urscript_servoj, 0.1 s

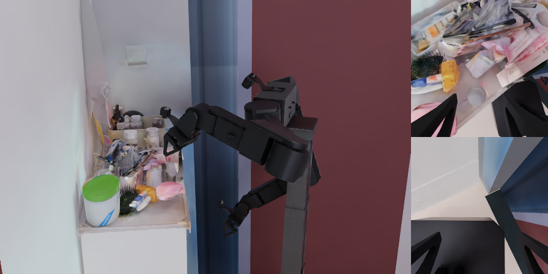R joints 19 1 12 -76 -4 -11 28, 331 -160 -462, 47 0 -89, 0 -100 0, 99. L joints 86 -114 -68 133 102 9 -66, 358 409 146, 58 -12 -80, -20 -98 1, 56. Torso joints 18. Base. Camera -226 1730 716, 31 -89 -34, -94 -33 0
servoj([0.3373, 0.0255, 0.2007, -1.3238, -0.0752, -0.1856, 0.4928]) # right
rq_move(2) # right
servoj([1.4982, -1.9824, -1.1816, 2.3173, 1.7857, 0.1649, -1.1519]) # left
rq_move(111) # left
set_torso([0.018])
set_base([0.000, 0.000, 0.0000])

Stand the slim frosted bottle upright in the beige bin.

rq_move(3) # right
servoj([1.4982, -1.9901, -1.1894, 2.3140, 1.7847, 0.1590, -1.1490]) # left
rq_move(112) # left
set_base([0.000, 0.000, -0.0001])
